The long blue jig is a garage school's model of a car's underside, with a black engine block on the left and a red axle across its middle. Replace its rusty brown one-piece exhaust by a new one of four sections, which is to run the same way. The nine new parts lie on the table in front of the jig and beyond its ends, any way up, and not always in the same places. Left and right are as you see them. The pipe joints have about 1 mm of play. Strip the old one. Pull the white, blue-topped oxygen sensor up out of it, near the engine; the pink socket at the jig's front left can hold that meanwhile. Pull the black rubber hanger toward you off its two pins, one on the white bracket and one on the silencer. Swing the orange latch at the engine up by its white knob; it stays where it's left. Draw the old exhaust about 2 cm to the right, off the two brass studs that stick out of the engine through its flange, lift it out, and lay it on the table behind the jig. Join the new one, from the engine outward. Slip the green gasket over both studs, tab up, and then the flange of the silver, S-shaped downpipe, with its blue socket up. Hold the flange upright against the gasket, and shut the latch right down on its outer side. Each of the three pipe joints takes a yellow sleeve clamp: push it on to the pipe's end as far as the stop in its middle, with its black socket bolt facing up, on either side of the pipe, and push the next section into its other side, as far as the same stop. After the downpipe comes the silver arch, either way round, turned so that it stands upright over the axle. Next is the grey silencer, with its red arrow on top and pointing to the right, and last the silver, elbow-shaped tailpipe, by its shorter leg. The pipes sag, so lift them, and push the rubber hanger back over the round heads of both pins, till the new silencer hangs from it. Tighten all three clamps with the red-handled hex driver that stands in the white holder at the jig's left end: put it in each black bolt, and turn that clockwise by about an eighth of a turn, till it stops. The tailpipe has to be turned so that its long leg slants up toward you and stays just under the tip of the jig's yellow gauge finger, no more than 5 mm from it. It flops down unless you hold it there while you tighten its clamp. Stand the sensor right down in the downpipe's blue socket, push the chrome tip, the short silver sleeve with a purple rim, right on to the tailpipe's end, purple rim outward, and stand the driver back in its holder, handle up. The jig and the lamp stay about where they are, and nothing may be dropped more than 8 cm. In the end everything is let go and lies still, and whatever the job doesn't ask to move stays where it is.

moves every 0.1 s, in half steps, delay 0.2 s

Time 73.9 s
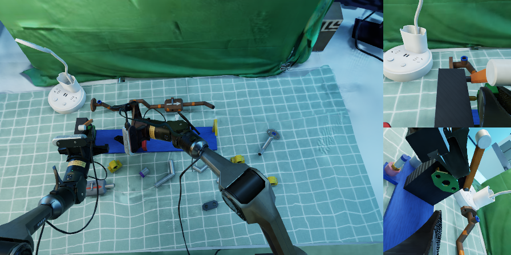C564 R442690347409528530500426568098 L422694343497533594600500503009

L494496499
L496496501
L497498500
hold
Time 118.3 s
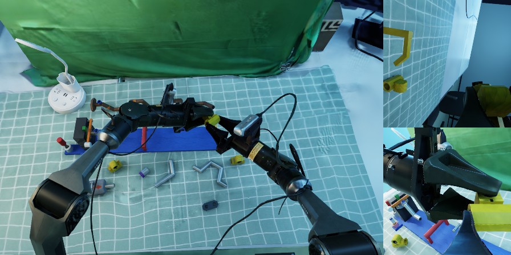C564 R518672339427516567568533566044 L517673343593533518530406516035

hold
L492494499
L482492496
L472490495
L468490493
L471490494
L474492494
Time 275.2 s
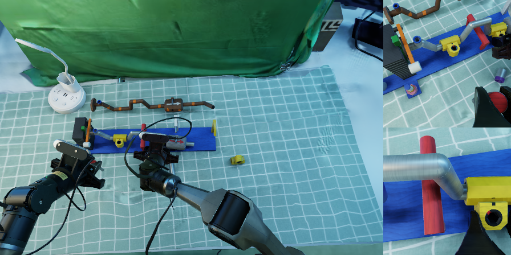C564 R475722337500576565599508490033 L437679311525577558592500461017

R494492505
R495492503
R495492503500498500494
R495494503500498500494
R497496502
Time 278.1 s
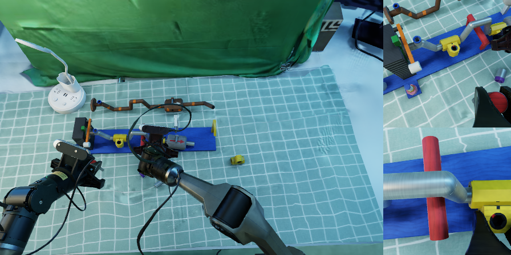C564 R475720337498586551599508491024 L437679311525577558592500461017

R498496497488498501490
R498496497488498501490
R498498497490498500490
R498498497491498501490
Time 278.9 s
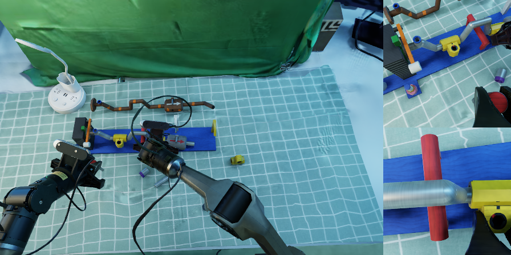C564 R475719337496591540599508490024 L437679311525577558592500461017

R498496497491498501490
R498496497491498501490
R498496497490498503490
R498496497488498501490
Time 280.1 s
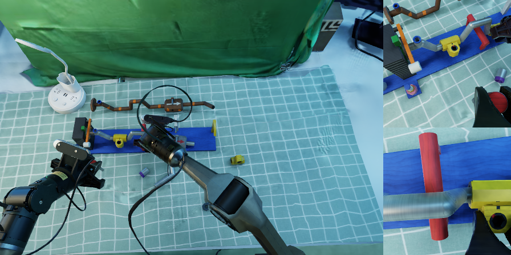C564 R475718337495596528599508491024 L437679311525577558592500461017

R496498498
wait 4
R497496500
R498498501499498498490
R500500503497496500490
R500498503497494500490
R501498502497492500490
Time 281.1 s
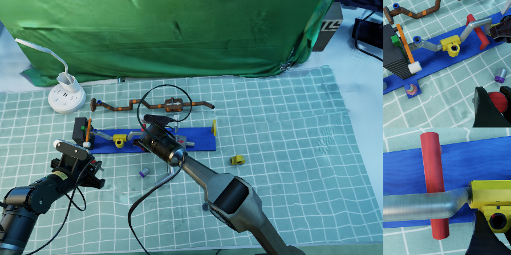C564 R474718337495596527599508492024 L437679311525577558592500461017

R502498503497492500490
R501498504497492500490
R501498504497492500490
R501498504497492500490
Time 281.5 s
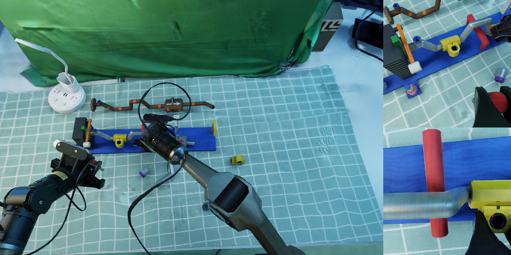C564 R475718337494597525600507495024 L437679311525577558592500461017

R501498504497492500490
R499498506497492500490
R499498506497492500490
R499496506497492500490
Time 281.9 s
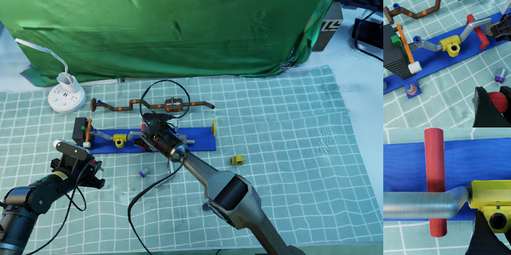C564 R475718337494597522600507499024 L437679311525577558592500461017

R499496506
R499496506
R498498504
hold
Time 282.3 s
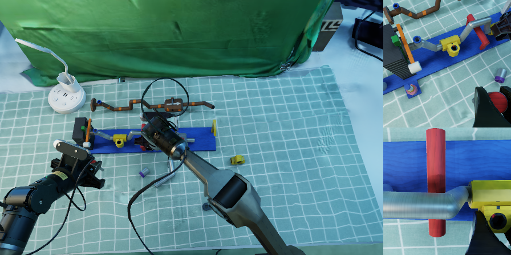C564 R475718338493598520600507502024 L437679311525577558592500461017

hold
hold
hold
hold
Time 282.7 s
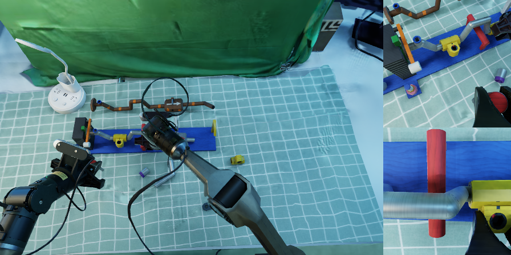C564 R475718338493598520600507502024 L437679311525577558592500461017

R498500501500500500507
hold
R500500500500500500514
R500500500500500500512
R500500500500500500507
hold
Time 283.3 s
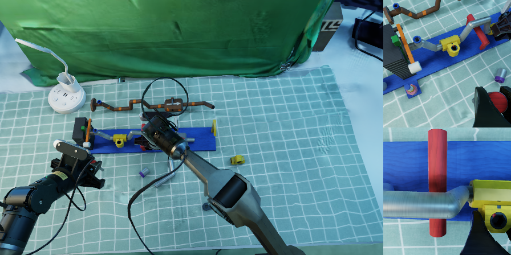C564 R475718338493598520600507503035 L437679311525577558592500461017

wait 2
R502492499501500502500
R503486498
R504468492500500507500
R505450487500498510500
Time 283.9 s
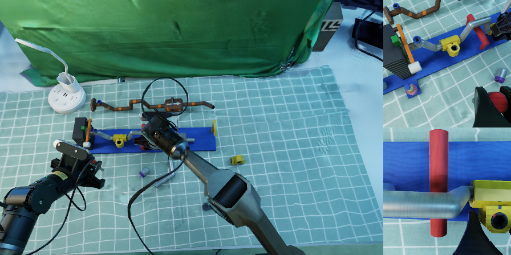C564 R475718338492598521600507503035 L437679311525577558592500461017

R506442481502496513500
R509442479505494514500
R517458476510492515500 L512504506496500501490
R520470473515490514500 L523506515488500501490
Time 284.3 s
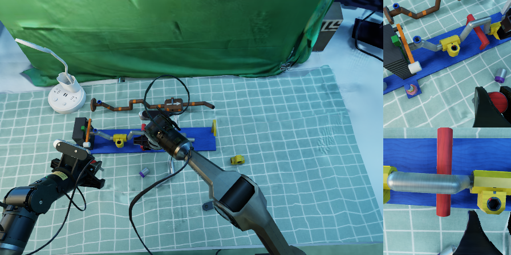C564 R475710335486597521599513505035 L437679311525577558592500461017

R526484479518490514500 L542510531480496502490
R530492483520490515500 L556516544474492504490
R527496490517492513500 L552520539475492506490
R530500498518494512500 L554522540477488509490
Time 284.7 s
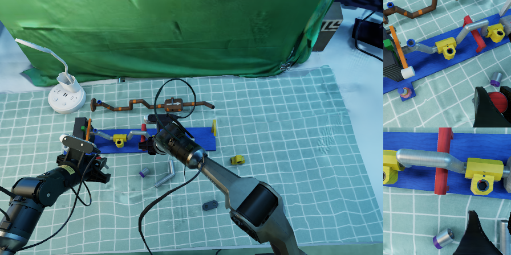C564 R479707330476593529597521513035 L444680316523582552593496464017

R537504503519496513500 L559522544480484510490
R541508502519496513500 L563522546481480511490
R550514511523498515495 L559522548487476512490
R557520518524500517495 L561522550491474514490
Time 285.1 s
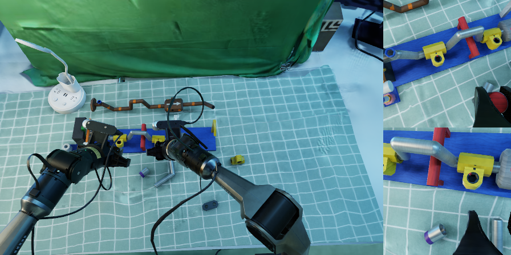C564 R484708329468588536595527517034 L454683324516588544596496473017

R552518521523500515500 L550518543494476512490
R558520530525504514487 L548516539498474514490
R563522536526508516487 L548516539502472513490
R555518532522508514493 L539514534504474512490
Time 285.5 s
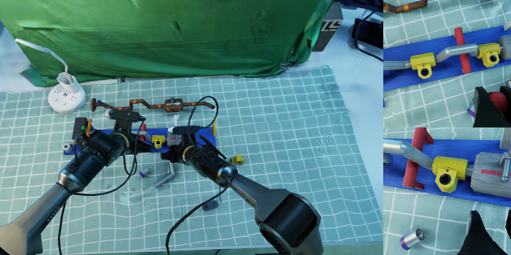C564 R492712332463581545593531520025 L462686330507590543599500485017

R556518536521508509490 L536514533507476510490
R553516536519506509490 L531512529507476510490
R549516534516506508495 L529508526507480507490
R541520527510506507500 L524508522507482507490
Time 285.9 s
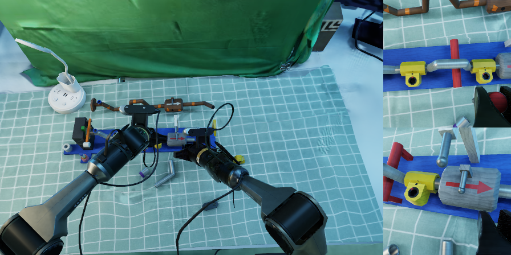C564 R501715338460572557591535520009 L470688336497589546600504499017

R537524520506506505500 L518506519507484507490
R532522517505504504500 L514506517506486508490
R527520513504504502500 L512506513505488506490
R519516506 L506504508503492505490
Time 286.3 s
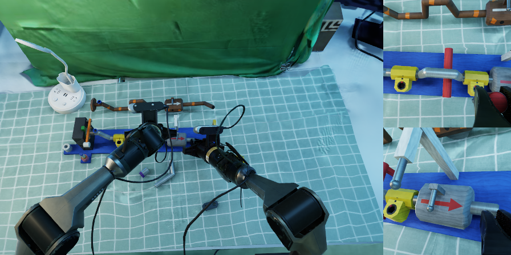C564 R506717342459567562591538519009 L474689339491587549599505509017

R516516506501502502500 L505504506503494505490
R519518506 L505502506505494506490
R520518508501504502500 L507504507505494506490
R519518506 L507504507505494506490
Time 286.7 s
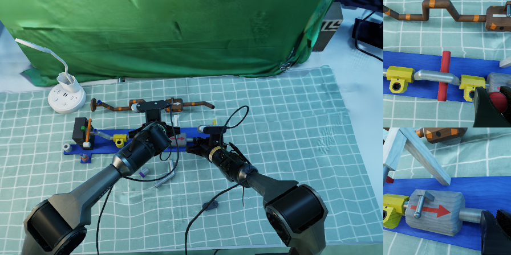C564 R508718344459565564590539519009 L475689341489585551599505513017

R518520504500504500491 L506504505502496506490
R517520503499504498491 L503502505502496506490
R514516499 L500502503502498506490
R512512499 L498502501502498506490
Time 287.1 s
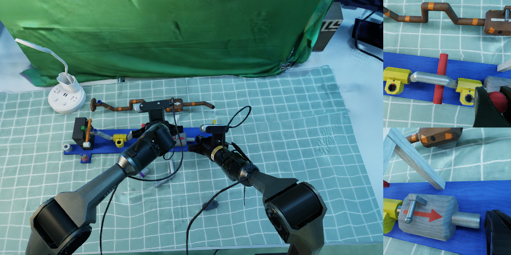C564 R510719346459563565590539519000 L477689342487585552599505516017

R510512497
R510512497
R510512497
R509510499
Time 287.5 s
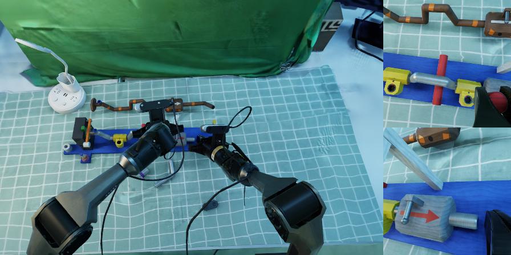C564 R510719346459563566590539518000 L477689342487584553599506516017

R504506499
hold
hold
hold
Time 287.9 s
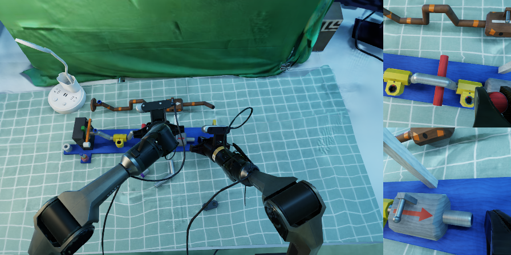C564 R511720346460564565591539518000 L477690342485584553598507516017

hold
R497498500 L502502503496502501490
R494498499 L502506506494504502490
R492498499500498497500 L501510509490508503490
R488498497 L499516508485510503490
R482498496499496496500 L497522507488508504490
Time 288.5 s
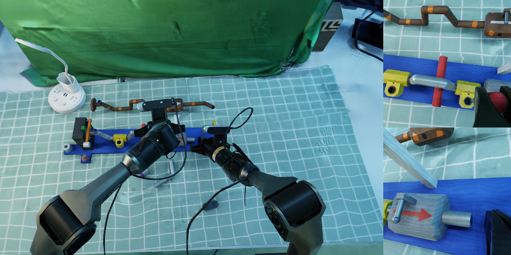C564 R511720346460564566591539517000 L478690343485584552599508514017

R482498496 L496526501491506501490
R483498497 L497522500496502501490
R483496500 L497518500
R478496501 L498518501
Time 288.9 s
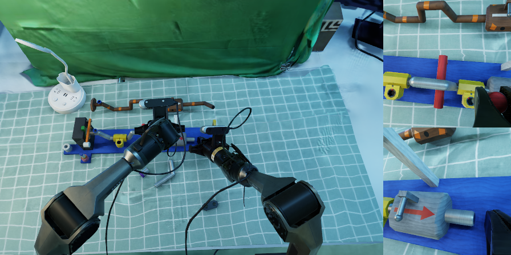C564 R510720345461564566591537518000 L477693343485587548599511511017

R476496500 L498514501
R476496500 L498510501
R480496500 L500506503
R483496500 L500506503
